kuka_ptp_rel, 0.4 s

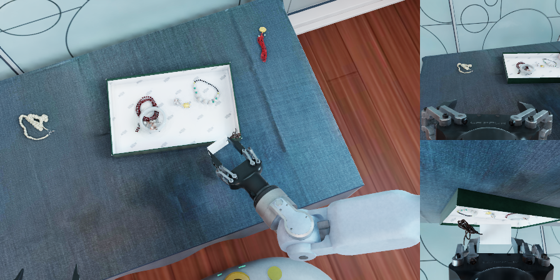R joints -27 44 -65 106 -129 -18 -52, 452 -77 101, 89 27 -36, -28 96 3, 56. L joints 107 -78 -73 -136 -15 34 41, 302 339 238, 79 -19 -59, -26 -97 -2, 104. Camera 182 46 1187, 26 -9 -96, -34 -94 0

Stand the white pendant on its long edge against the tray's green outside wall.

R: PTP_REL {A1 -4.78, A2 16.17, A3 2.80, A4 -9.66, A5 -3.28, A6 5.56, A7 -23.14}
R: GRIP(48.6)
